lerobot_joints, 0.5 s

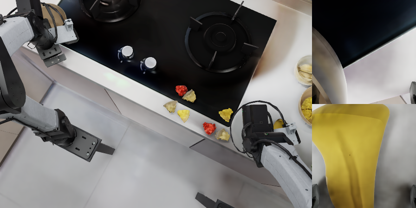R joints 28 92 41 -31 30 75, 268 -264 14, 34 -39 -86, -76 -65 0, 97. L joints 37 92 49 -31 -5 75, 242 509 27, 16 22 -96, -59 -76 -27, 97. Camera 44 10 813, 22 11 -97, 44 -90 0
{"right_j1.pos": 28.1, "right_j2.pos": 92.1, "right_j3.pos": 40.8, "right_j4.pos": -31.1, "right_j5.pos": 30.5, "right_j6.pos": 75.2, "right_grip.pos": 99, "left_j1.pos": 36.7, "left_j2.pos": 92.3, "left_j3.pos": 48.9, "left_j4.pos": -31.4, "left_j5.pos": -4.9, "left_j6.pos": 75.2, "left_grip.pos": 99}

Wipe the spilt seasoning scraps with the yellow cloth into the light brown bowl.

{"right_j1.pos": 32.6, "right_j2.pos": 89.9, "right_j3.pos": 42.3, "right_j4.pos": -29.2, "right_j5.pos": 28.0, "right_j6.pos": 62.1, "right_grip.pos": 100, "left_j1.pos": 29.6, "left_j2.pos": 81.2, "left_j3.pos": 34.3, "left_j4.pos": -26.0, "left_j5.pos": -2.1, "left_j6.pos": 84.0, "left_grip.pos": 100}
